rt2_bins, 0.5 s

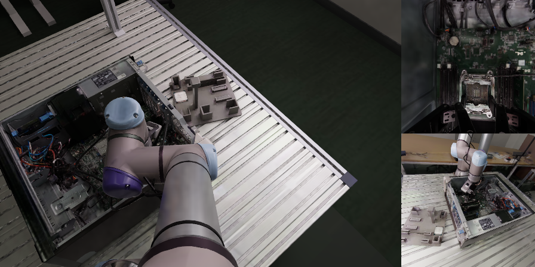R 333 -68 43, 0 0 -100, 100 0 0, 45. Camera -10 5 824, 38 -31 -87, -62 -79 1

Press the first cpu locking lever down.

0 129 127 137 128 128 128 116
